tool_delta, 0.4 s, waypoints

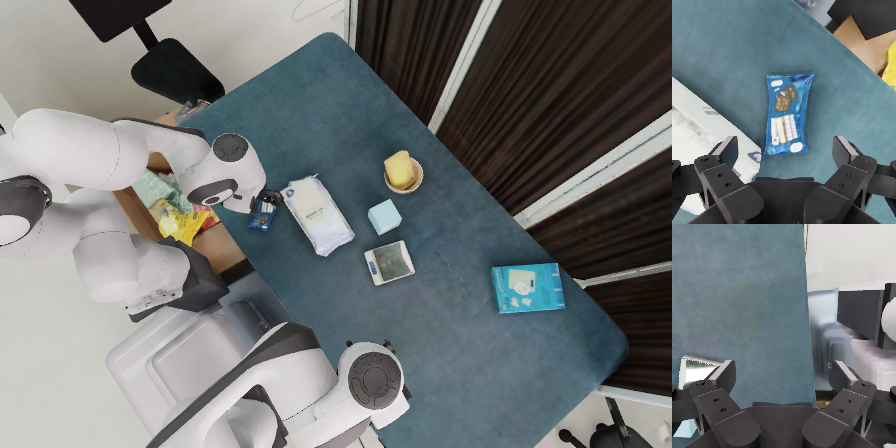R 42 874 -42, -2 100 1, -85 -1 -52, 85. L -219 1080 384, 0 100 0, -97 0 25, 85. Camera 1189, 0 96 28, 100 0 0

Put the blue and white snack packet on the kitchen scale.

L499504591499500506500
